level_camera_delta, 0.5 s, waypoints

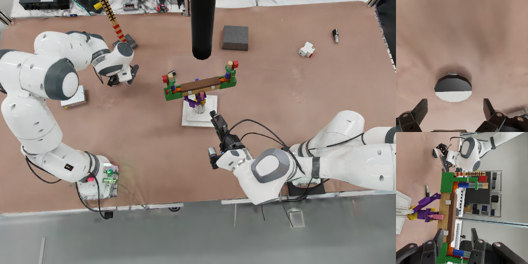R 58 779 295, -41 25 88, -15 -97 20, 44. L -485 1111 661, -48 87 13, -29 -2 -96, 84. Camera 1164, 0 96 29, 100 0 0

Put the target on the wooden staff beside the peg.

R500499501500500500501 L493537508503499500499
